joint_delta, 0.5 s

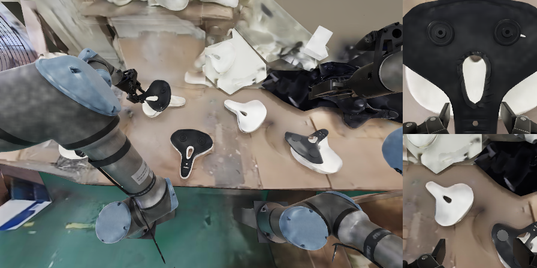R joints -71 -53 -113 -78 82 16, 370 -356 417, 45 1 -89, 2 -100 0, 88. L joints -60 -114 -98 -64 66 118, 625 385 109, 12 -39 -91, -99 -7 -10, 69. Camera 51 21 759, 46 1 -89, 3 -100 0

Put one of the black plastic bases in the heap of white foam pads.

L499510508481500501460
